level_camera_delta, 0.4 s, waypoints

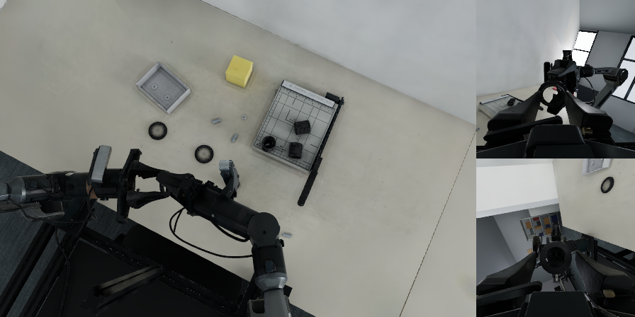R -141 790 98, -87 26 42, 15 95 -28, 69. L -161 795 101, 98 -17 -1, -6 -27 -96, 42. Camera 1101, 0 98 19, 100 0 0

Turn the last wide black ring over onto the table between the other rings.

R513503491499497498499 L492512507499498507487
